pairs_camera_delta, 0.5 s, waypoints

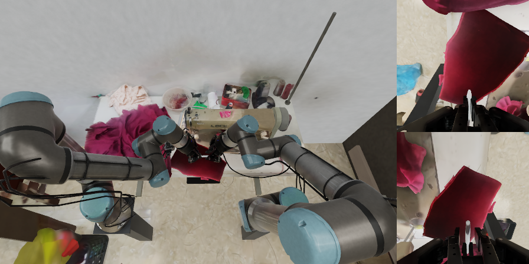R 49 111 1055, -46 46 76, 1 85 -52, 30. L 2 115 1058, 44 46 77, -1 -85 52, 7. Camera 1072, 0 -52 -86

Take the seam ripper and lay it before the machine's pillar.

R: position x=+106 y=-71 z=-66 rotation rx=-4.9 ry=+15.5 rz=+13.7 grip=+1 | L: position x=+99 y=+10 z=+16 grip=-7
